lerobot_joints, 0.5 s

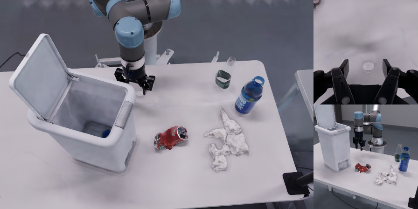R joints 134 -91 -123 -54 89 34, 413 205 105, 4 2 -100, 15 -99 -2, 62. Camera 858 488 953, -44 -20 -88, -42 91 0
{"j1.pos": 133.9, "j2.pos": -91.1, "j3.pos": -123.0, "j4.pos": -53.6, "j5.pos": 89.4, "j6.pos": 34.2, "grip.pos": 71}

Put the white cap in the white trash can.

{"j1.pos": 136.4, "j2.pos": -93.0, "j3.pos": -132.4, "j4.pos": -44.9, "j5.pos": 90.3, "j6.pos": 36.1, "grip.pos": 71}
